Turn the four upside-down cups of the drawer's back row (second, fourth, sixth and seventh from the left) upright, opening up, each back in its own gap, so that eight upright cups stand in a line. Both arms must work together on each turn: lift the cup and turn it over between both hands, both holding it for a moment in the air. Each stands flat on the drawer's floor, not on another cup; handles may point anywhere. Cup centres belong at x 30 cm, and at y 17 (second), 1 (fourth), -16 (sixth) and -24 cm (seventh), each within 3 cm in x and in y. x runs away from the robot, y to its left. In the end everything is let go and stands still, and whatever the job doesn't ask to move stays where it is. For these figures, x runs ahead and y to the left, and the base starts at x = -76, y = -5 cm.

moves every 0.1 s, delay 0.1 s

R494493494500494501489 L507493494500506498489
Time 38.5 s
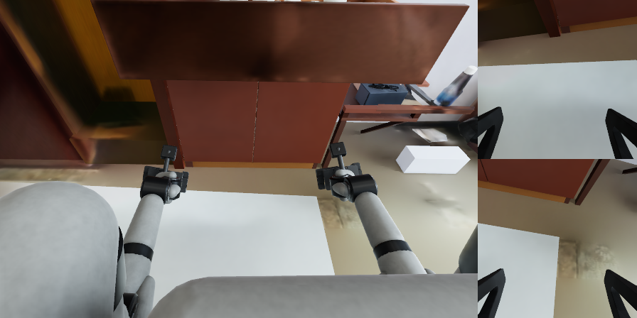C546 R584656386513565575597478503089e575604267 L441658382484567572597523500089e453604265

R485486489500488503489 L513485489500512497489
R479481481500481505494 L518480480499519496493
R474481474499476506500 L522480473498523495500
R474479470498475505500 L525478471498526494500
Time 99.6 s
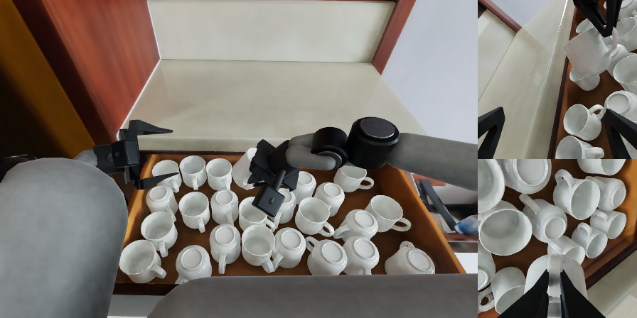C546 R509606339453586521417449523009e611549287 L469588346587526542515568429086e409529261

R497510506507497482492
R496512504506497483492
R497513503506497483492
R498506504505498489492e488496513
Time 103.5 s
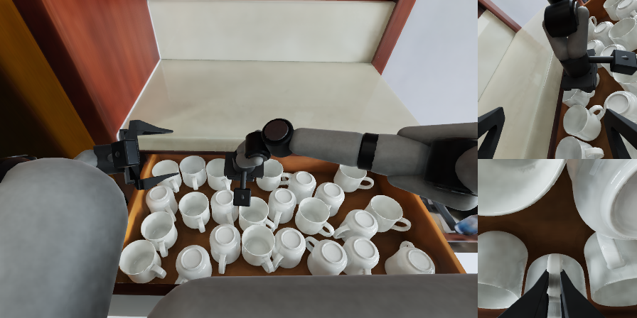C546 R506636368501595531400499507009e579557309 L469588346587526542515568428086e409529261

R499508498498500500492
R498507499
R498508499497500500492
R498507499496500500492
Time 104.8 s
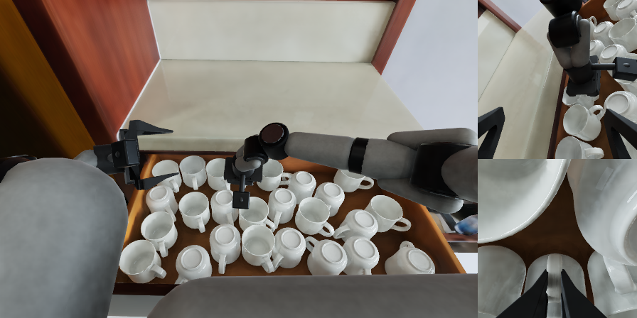C546 R506642368502596527400500508016e576560310 L469588346587526542515568428086e409529261

hold
hold
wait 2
R501494498
R501488497
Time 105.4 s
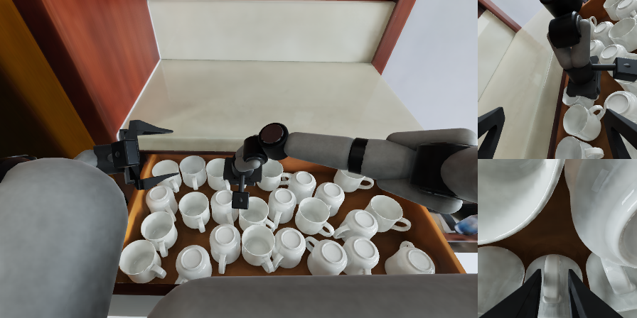C546 R506641368502596527400500507024e576560310 L469588346587526542515568428086e409529261

R500479494
R505473495
R509468494500500499540
R514467493500500499540
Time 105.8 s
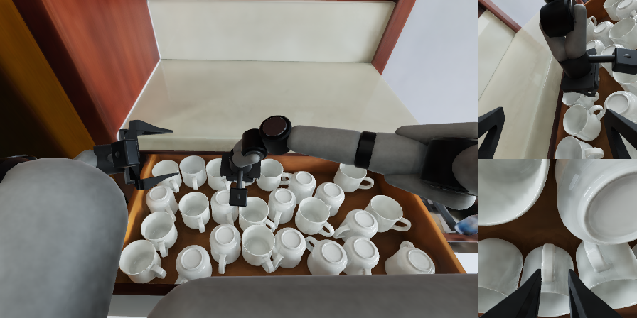C546 R504633365499597526400498506031e579556310 L469588346587526542514568428086e409529261

R529481496501499498540
R540493500502498498525
R545500500501497498513
R532501500
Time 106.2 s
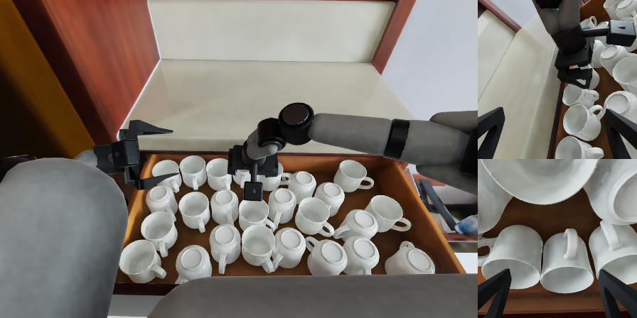C546 R513626363499596527400498503080e588550307 L469588346587526542514568428086e409529261

R528499499501498498500
R532498497501496499500
R541499497501496499500
R534501500
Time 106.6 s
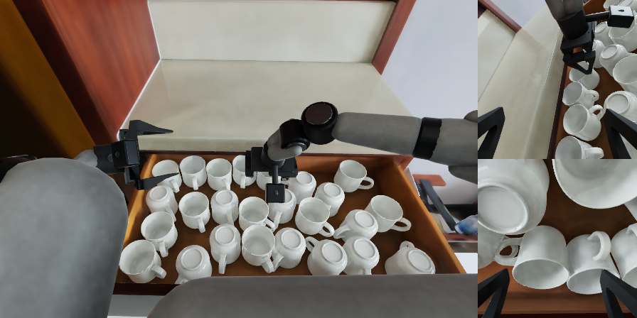C546 R524626363497596528400498499082e595546303 L469588346587526542515568428086e409529261

R530500498501498498500
R529498496501495499500
R535498497501496499500
R534500499
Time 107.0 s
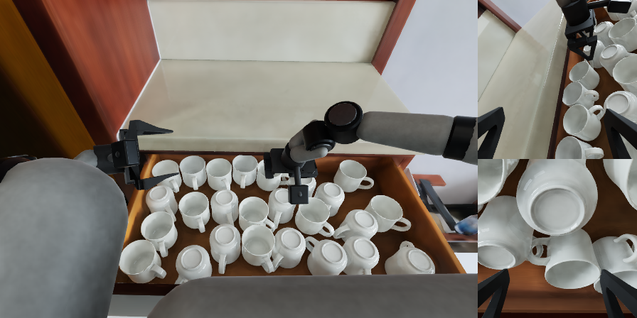C546 R536626362496596529400498494082e601542299 L469588346587526542514568428086e409529261

R525500499500498498500
R518498498501497499500
R517498499
R517499499
